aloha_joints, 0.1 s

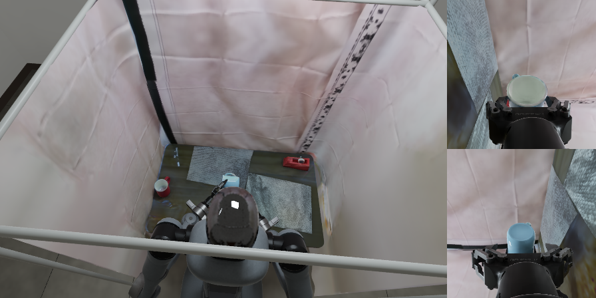R joints -105 70 18 113 91 -16 -20, 350 -55 149, 82 57 0, 0 0 -100, 102. L joints 99 -73 -17 -110 -93 14 15, 398 26 148, 82 -57 0, 0 0 100, 80. Camera -187 18 1431, 53 3 -85, 8 -100 2
[1.731, -1.278, -0.296, -1.912, -1.626, 0.244, 0.266, 0.79, -1.840, 1.225, 0.307, 1.968, 1.584, -0.278, -0.358, 1.00]

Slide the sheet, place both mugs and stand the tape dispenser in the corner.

[1.731, -1.277, -0.295, -1.912, -1.625, 0.244, 0.267, 0.39, -1.822, 1.233, 0.295, 1.963, 1.581, -0.273, -0.344, 1.00]
